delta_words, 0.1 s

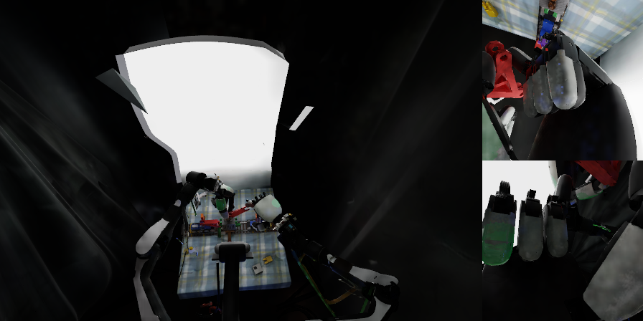R 15 934 486, -87 50 -2, 34 55 -76, 65, tips 51 123 67, 60 34 75, 27 85 -6, 44 78 -15, 57 75 -29. L -86 971 502, 61 39 -69, 33 66 67, 14, tips 38 -92 70, 42 -55 75, 19 -77 4, 34 -75 -9, 48 -74 -22. Camera 1183, -2 77 64, 100 3 0

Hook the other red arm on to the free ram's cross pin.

R left 3 up 1 near 1 tipaway 0 open 4t500499500i500501500m500500500 L right 0 tipaway 0 close 14t500500500i500500500
